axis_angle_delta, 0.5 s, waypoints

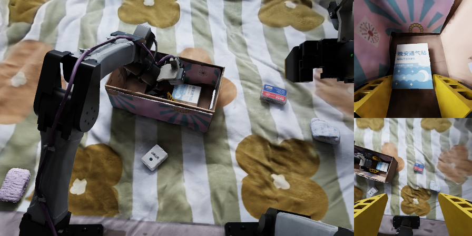R 281 -294 345, 48 -1 -88, 2 -100 2, 93. L 418 -34 50, -18 -75 -64, -97 25 -3, 70. Camera -6 -9 704, 45 -4 -89, -1 -100 3

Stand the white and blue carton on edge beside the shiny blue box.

right position: 0.0 0.0 0.0
left position: 0.0 -0.2 -0.2; rotation: -0.96 0.04 0.28 0.4; gripper: 6.0
